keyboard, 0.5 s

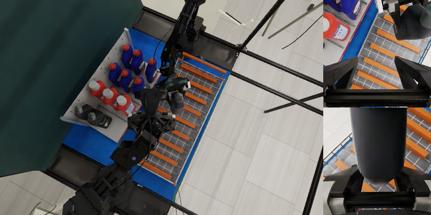R 63 783 194, 18 67 -72, -97 0 -24, 41. L -29 629 104, 3 89 46, 100 -2 -3, 59. Camera 1029, 0 98 21, 100 0 0

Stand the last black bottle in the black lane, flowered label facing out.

R> a16 f1 s4 k1 e5 x41 L> d40 f10 w6 q3
